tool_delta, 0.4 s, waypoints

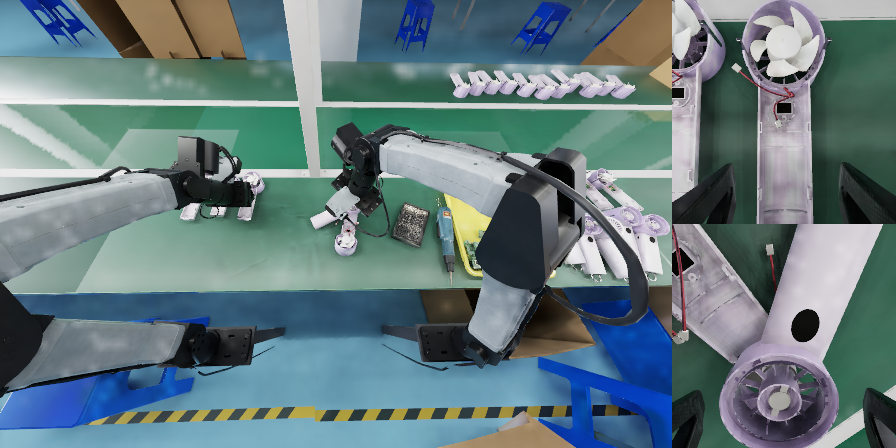R 61 478 324, -7 98 18, -73 -18 66, 91. L -277 472 333, 0 85 52, 100 -1 2, 59. Camera 545, 2 89 46, 100 -2 0

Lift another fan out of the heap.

R499497524503502500501 L500525470479489486517
